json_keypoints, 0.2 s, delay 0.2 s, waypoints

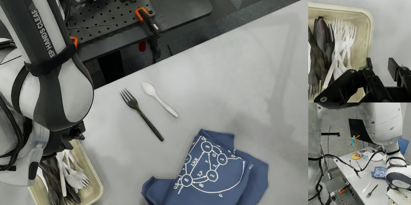R 405 -183 101, -4 27 -96, -22 94 27, 32. Camera 628 -82 808, -31 14 -94, 41 91 0
{"arm": {"points": [409.9, -215.7, 216.1, 410.4, -207.5, 93.6, 399.1, -158.6, 107.9]}}

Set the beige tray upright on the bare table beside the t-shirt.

{"arm": {"points": [429.2, -300.6, 210.8, 424.8, -283.5, 89.2, 415.0, -235.2, 107.8]}}
